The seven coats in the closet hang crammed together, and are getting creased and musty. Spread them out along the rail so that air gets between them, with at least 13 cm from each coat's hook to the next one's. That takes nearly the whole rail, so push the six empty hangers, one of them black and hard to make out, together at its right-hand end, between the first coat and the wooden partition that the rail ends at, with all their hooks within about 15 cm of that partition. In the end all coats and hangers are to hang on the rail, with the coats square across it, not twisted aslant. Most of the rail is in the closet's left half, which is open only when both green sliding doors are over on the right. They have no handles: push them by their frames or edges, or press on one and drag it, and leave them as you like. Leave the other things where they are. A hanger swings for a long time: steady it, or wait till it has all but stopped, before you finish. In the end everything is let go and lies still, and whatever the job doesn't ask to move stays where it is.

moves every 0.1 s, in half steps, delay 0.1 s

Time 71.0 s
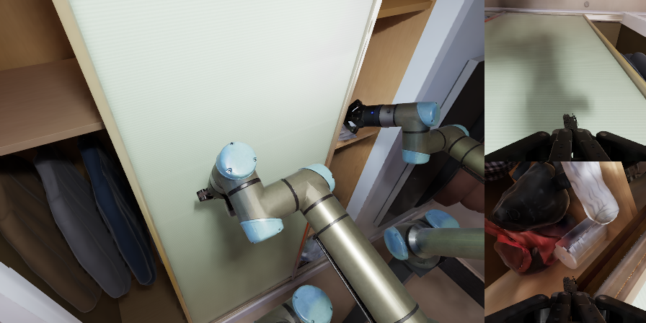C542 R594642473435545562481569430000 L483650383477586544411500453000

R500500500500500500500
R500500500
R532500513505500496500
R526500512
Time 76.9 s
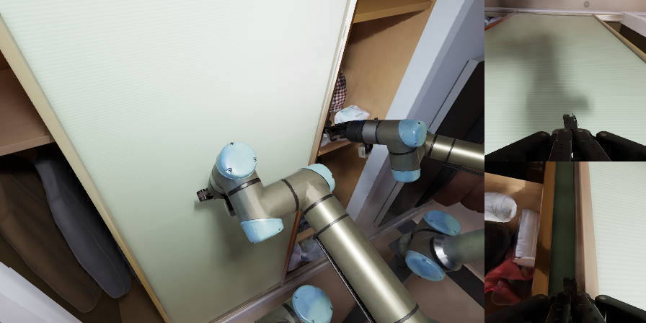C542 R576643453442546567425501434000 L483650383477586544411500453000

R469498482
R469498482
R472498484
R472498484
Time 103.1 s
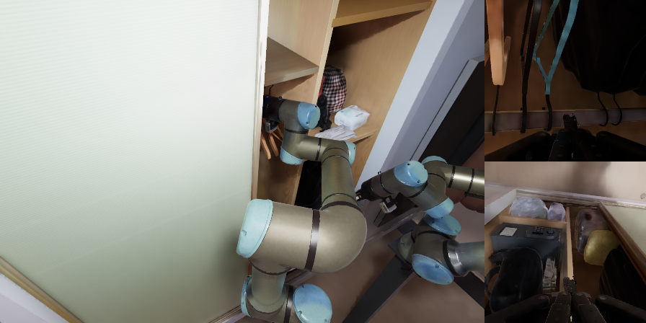C542 R608703420474588539417500444000 L498624474429522567432500427000

hold
L493506507500502500500
L486510515502504501500
L480514520503506502500
L479514522505506503500
L481516519
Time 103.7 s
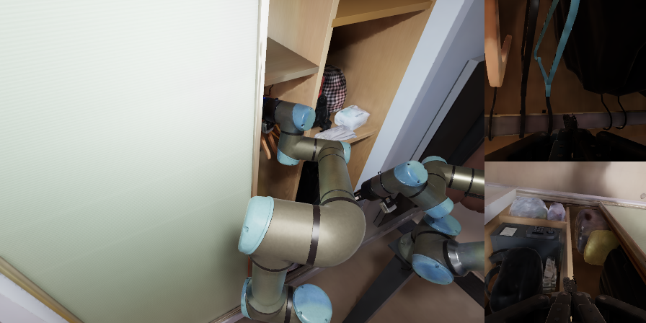C542 R608703420474588539417500444000 L495625477430520569430500429000

L483518520501504503500
L483516520501504503500
L480514520502504504500
L480514520505504503500
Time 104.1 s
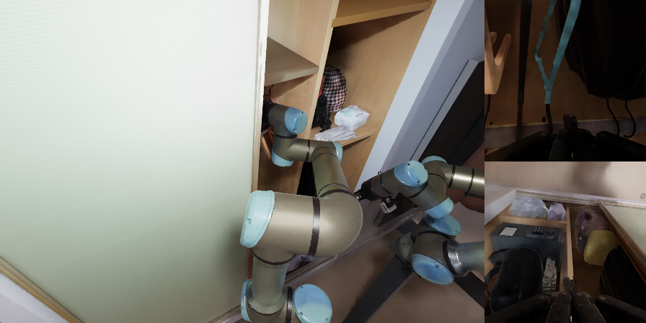C542 R608703420474588539417500444000 L492628480432518571428500431000

L481514519503504502500
L483510522502504501500
L482506524502504501500
L481504526502506501500
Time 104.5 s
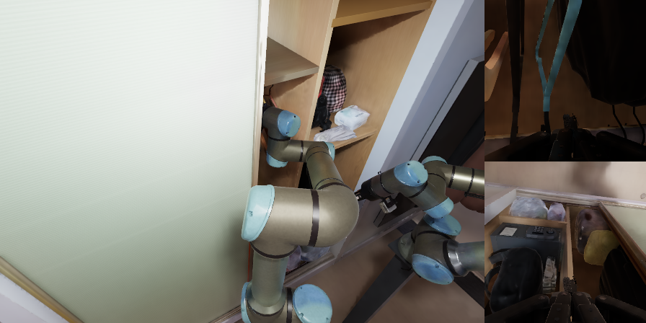C542 R608703420474588539417500444000 L488630484433516573426500433000

L481506526502506501500
L481504526
L483504527502504501500
L482504524
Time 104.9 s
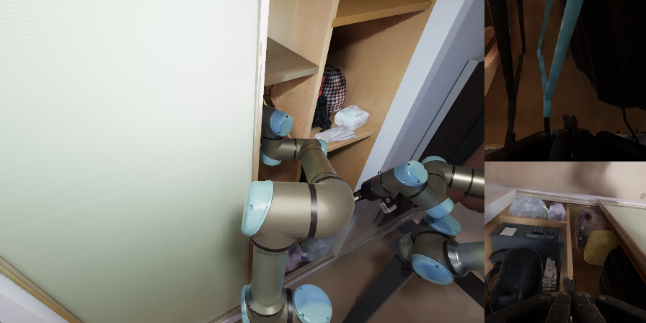C542 R608703420474588539417500444000 L485631489436515575424501435000

L500504522500508500500
L517502518500510500500
L530500517500512500500
L531498515500512500500
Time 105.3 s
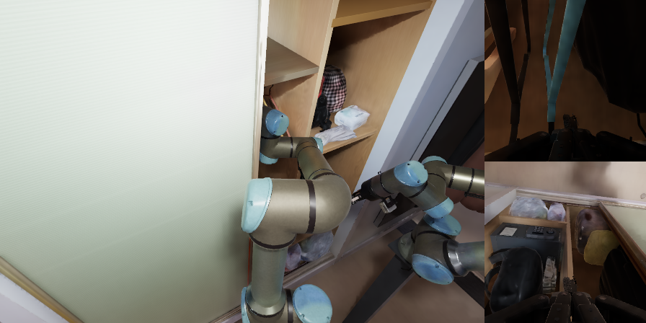C542 R608703420474588539417500444000 L485631493439514578421501439000

L531502515497512501500
L531500515497512501500
L531500515500510500500
L529500514500510500500
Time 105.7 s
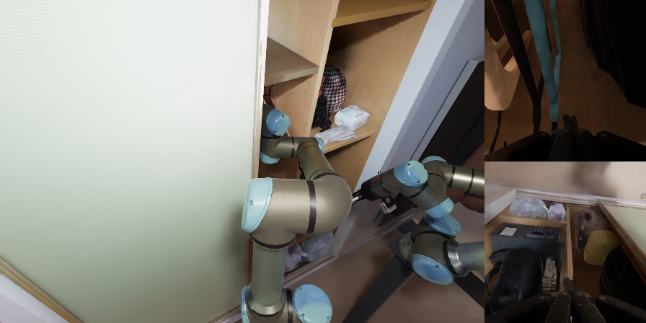C542 R608703420474588539417500444000 L491631496445515582417500445000

L528498516500508500500
L530500517498508499500
L531500518498506499500
L531502515498506499500
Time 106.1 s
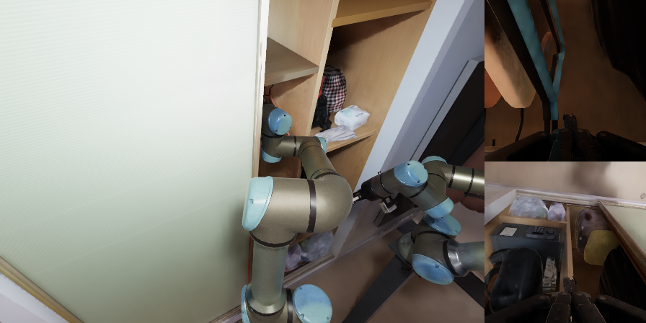C542 R608703420474588539417500444000 L496631499450515585414500449000

L530502517500506500500
L530502517
L531502518500506500500
L529500514
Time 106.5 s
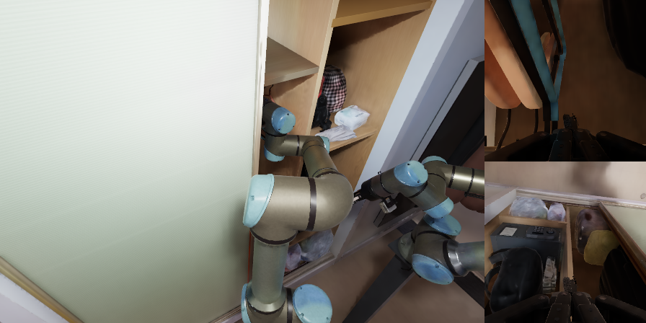C542 R608703420474588539417500444000 L501631502452515587412500452000

L529502514
L530502517
L530502517
L530502517
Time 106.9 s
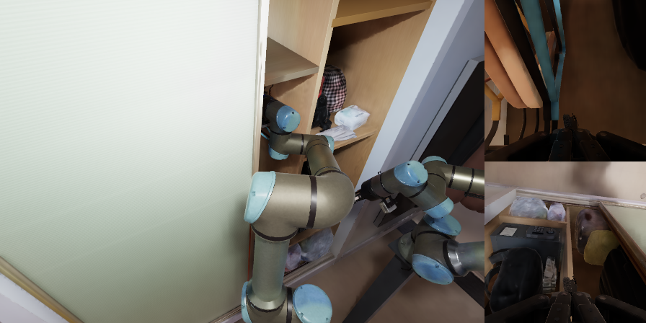C542 R608703420474588539417500444000 L506631504454516587412500453000

L529502514498502499500
L528502516
L528500516
L531500515
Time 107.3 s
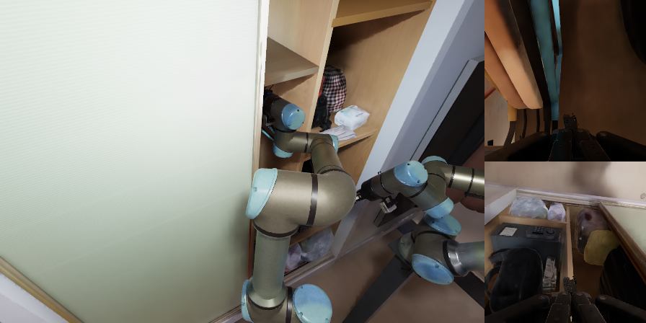C542 R608703420474588539417500444000 L511631507455516588411500454000

L531502515
L527502513
L515502510
L507502504
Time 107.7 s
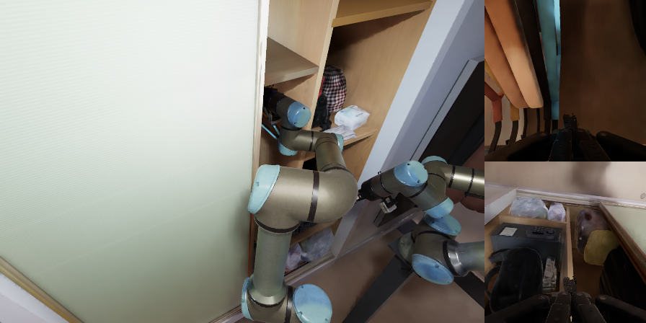C542 R608703420474588539417500444000 L516631509455516588411500454000

L505502489498498499500
L506502476497494498500
L507500467497494498500
L507500467498494499500
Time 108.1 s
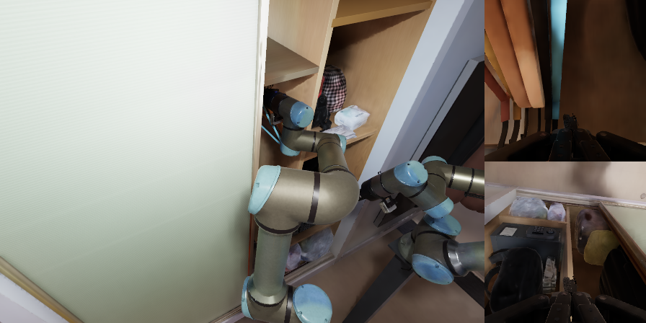C542 R608703420474588539417500444000 L517631507453518586412500452000

L507500467498494499500
L509502468498492499500
L506500468498494499500
L506500480
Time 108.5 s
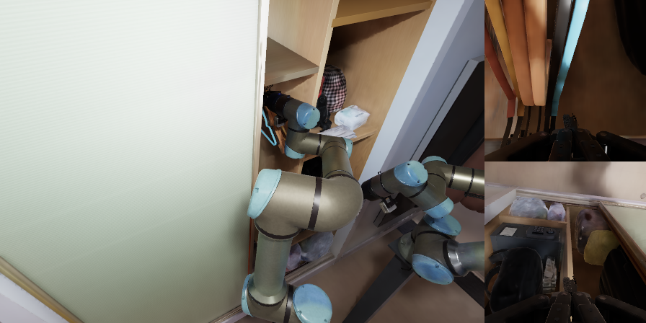C542 R608703420474588539417500444000 L519631501449519584414500449000

L501492479497496501500
L501486479496494500500
L501480472494494501500
L501480472494494501500
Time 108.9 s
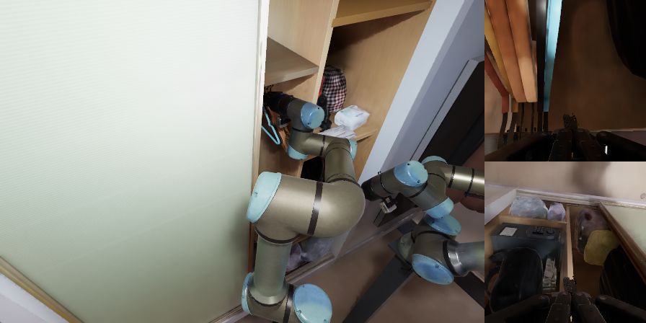C542 R608703420474588539417500444000 L519630498447521582416499446000

L500486481
L500486481496496500500
L501484479496496500500
L501478472494494501500
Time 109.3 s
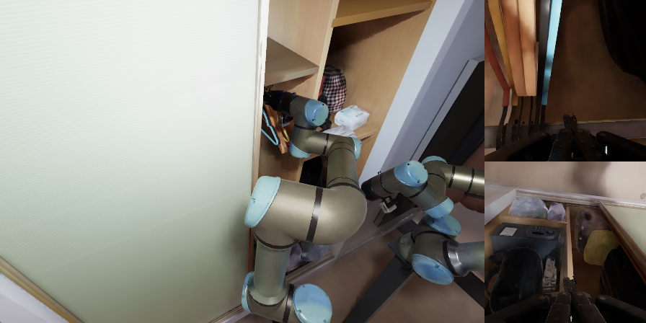C542 R608703420474588539417500444000 L519627494445523580417497444000

L501478472494494501500
L501486484
L500492493
hold
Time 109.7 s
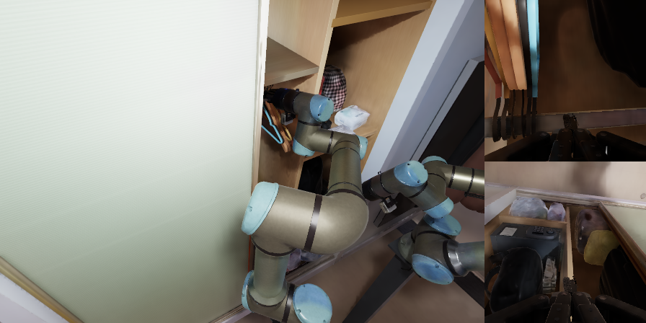C542 R608703420474588539417500444000 L519624490442525578419495441000

hold
hold
hold
hold
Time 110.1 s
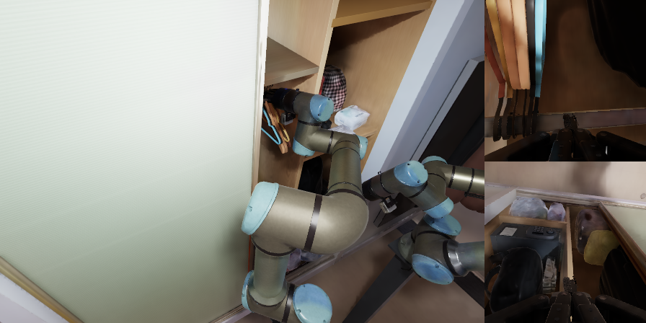C542 R608703420474588539417500444000 L519624490442525578419495441000

hold
hold
hold
hold
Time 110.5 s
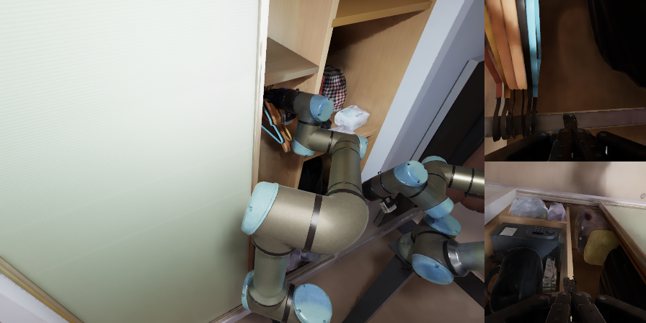C542 R608703420474588539417500444000 L519624490442525578419495441000

hold
hold
hold
hold
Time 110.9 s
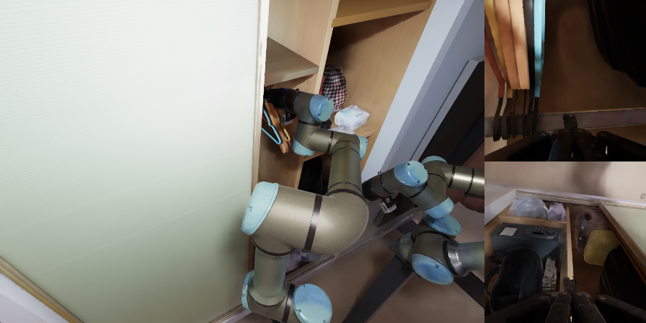C542 R608703420474588539417500444000 L519624490442525578419495441000

hold
hold
hold
hold
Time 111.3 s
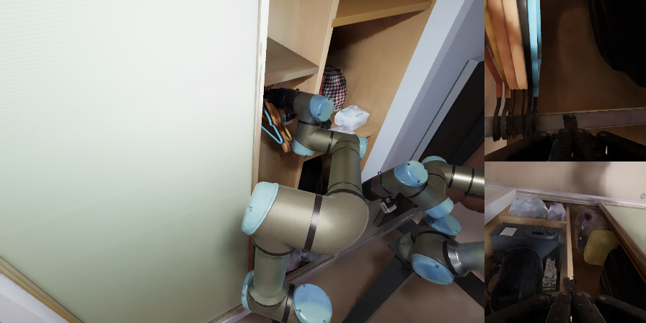C542 R608703420474588539417500444000 L519624490442525578419495441000

hold
hold
hold
hold
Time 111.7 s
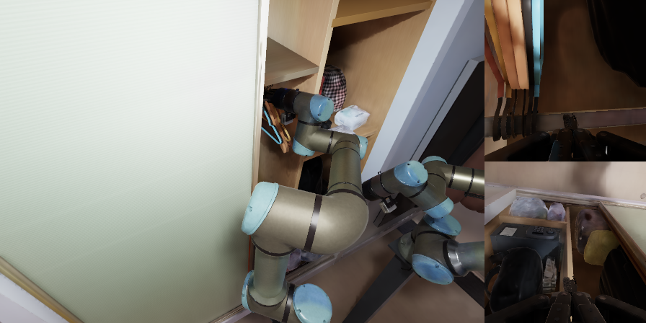C542 R608703420474588539417500444000 L519624490442525578419495441000

hold
hold
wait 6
L488502497498498503500
L450506489493490515500
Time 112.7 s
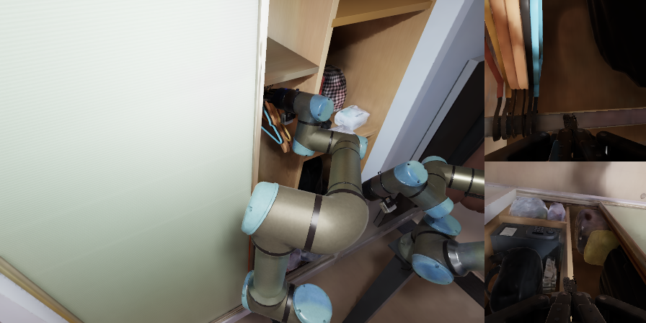C542 R608703420474588539417500444000 L519624490442525578419495441000

L401512476484482528500
L359520464474472540500
L337524450467468543500
L333526437463464543500
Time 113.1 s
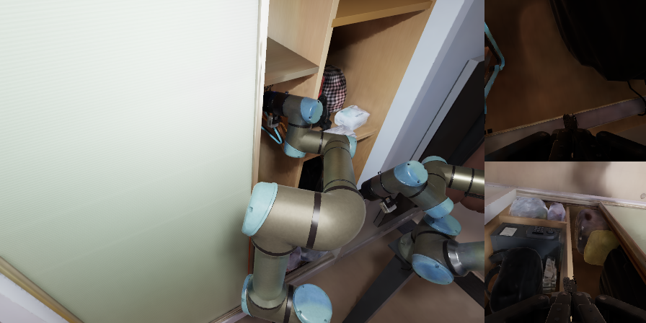C542 R608703420474588539417500444000 L500625485429521567430474434000

L349524431463468538500
L380520439466472530500
L423514457478482519500
L465510480490490508500
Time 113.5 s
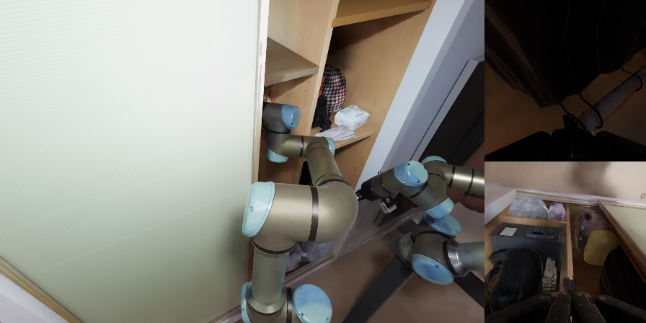C542 R608703420474588539417500444000 L475629473414515548452446431000

L493504496
L501504503
L501504503
hold
